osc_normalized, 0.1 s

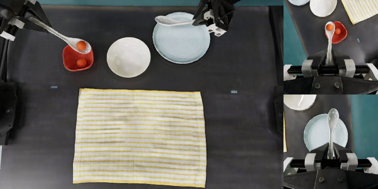R 276 -152 81, 3 49 -87, 100 -7 0, 10. L 218 273 123, -8 -53 -84, -91 39 -16, 11. Camera -134 5 689, 28 1 -96, 2 -100 0

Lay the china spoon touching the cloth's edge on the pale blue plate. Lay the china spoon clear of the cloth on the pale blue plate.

[0.000, 0.000, 0.000, 0.000, 0.000, 0.000, 1.00, 0.002, 0.020, 0.000, 0.000, 0.000, 0.000, 1.00]
